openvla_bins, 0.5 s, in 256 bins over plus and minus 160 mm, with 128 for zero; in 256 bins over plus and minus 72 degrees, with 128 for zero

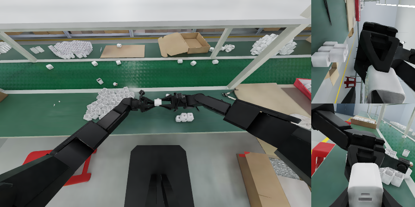R 32 -4 518, -100 3 2, -2 -95 31, 32. L -4 5 533, 100 1 -1, 0 -51 -86, 17. Base. Camera 602, -1 -50 -86

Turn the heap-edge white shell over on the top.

166 129 116 125 144 121 68 104 128 126 129 129 129 47 128 128 128
